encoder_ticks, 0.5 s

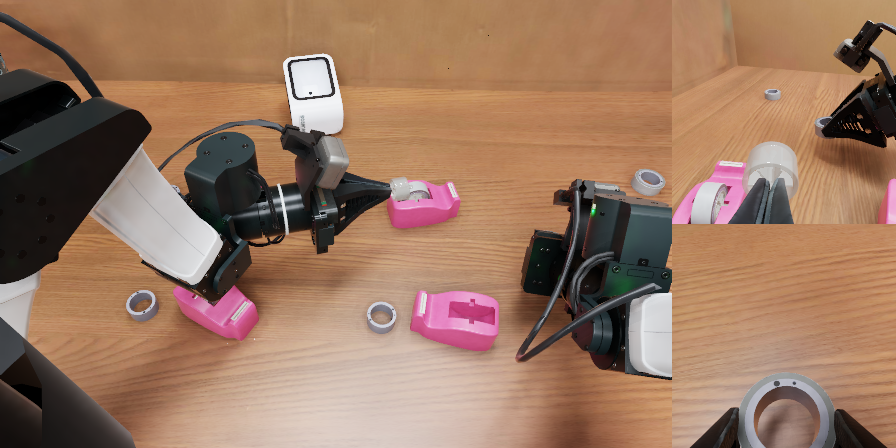R joints -7 82 19 25 0 2, 338 -296 54, 79 -12 -60, -16 -99 -2, 41. L joints -26 123 48 72 48 1, 363 -74 127, 26 -97 -2, -97 -26 2, 3. Camera -22 -31 545, 63 1 -78, 2 -100 0
1966,2984,2261,2328,2053,2072,41,1752,3445,2590,2866,2599,2063,3

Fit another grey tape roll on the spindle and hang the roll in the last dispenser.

2045,2920,2550,1740,2098,2423,36,1752,3445,2590,2866,2599,2063,0
